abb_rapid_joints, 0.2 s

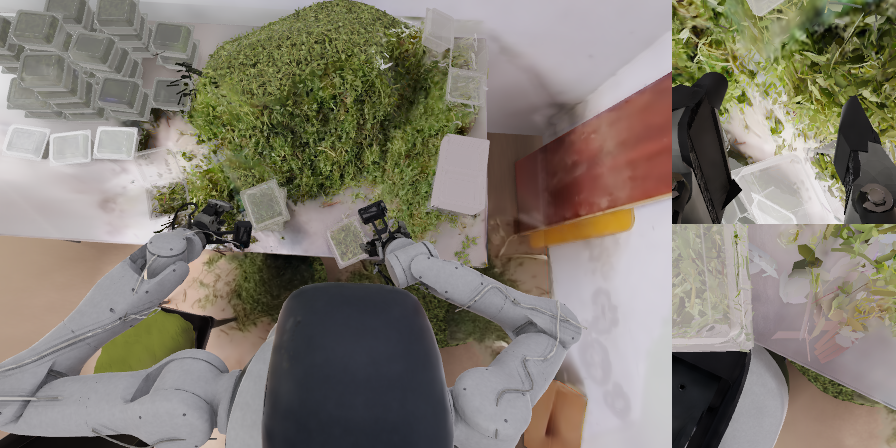R joints -41 -43 23 -126 -43 43 75, 346 -99 129, 37 20 -91, 46 -89 0, 119. L joints -44 10 61 -129 91 -30 -23, 374 335 180, 60 -16 -78, -76 17 -62, 43. Camera 181 9 1135, 19 2 -98, 7 -100 -1
T_ROB_R: MoveAbsJ [-41.1,-43.2,23.3,-126.3,-42.9,43.4,75.2], vmax, fine, tool0;
T_ROB_R: g_MoveTo 119.4;
T_ROB_L: MoveAbsJ [-44.1,9.9,61.4,-129.0,91.3,-30.0,-23.2], vmax, fine, tool0;
T_ROB_L: g_MoveTo 42.9;

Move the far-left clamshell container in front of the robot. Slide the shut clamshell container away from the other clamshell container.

T_ROB_R: MoveAbsJ [-37.7,-45.9,19.7,-125.0,-42.8,46.1,75.4], vmax, fine, tool0;
T_ROB_R: g_MoveTo 120.2;
T_ROB_L: MoveAbsJ [-39.7,11.4,55.3,-125.9,87.9,-31.6,-23.8], vmax, fine, tool0;
T_ROB_L: g_MoveTo 42.6;
